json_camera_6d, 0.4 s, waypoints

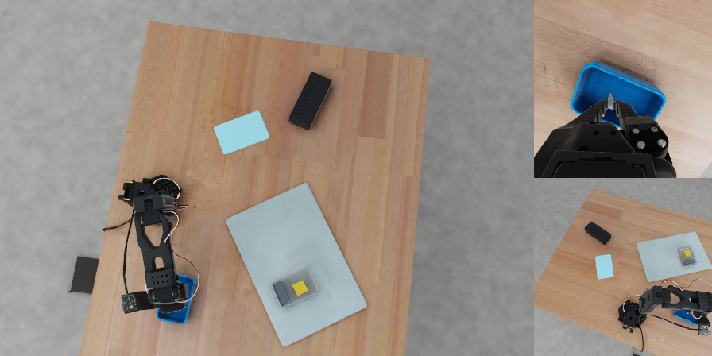R -181 248 1221, 1 22 98, 21 95 -22, 5. Camera 1292, 0 -23 -97
{"arm": {"position": [-0.181, 0.248, 1.221], "rotation": [0.978, -0.207, 0.039, 0.210, 0.953, -0.217], "gripper": 0.005}}

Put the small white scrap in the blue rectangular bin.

{"arm": {"position": [-0.183, 0.258, 1.234], "rotation": [0.979, -0.198, 0.039, 0.201, 0.948, -0.248], "gripper": 0.000}}
